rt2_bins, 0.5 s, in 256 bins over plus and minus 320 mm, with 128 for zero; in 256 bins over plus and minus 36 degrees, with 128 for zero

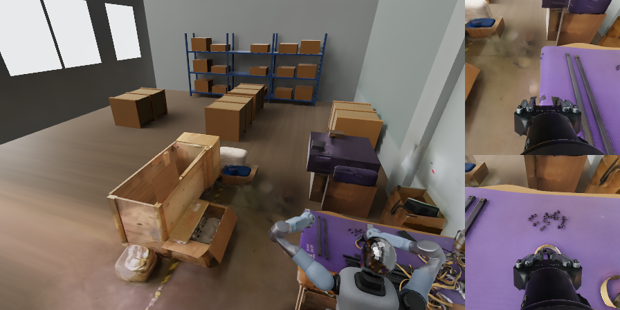R 690 -146 33, 56 4 -83, 8 -100 0, 11. L 623 311 115, 57 -1 -82, 1 -100 1, 42. Camera -922 442 1565, 84 27 -47, 31 -95 0

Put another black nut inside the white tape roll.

0 124 126 121 128 128 128 255 128 128 128 128 128 128 151
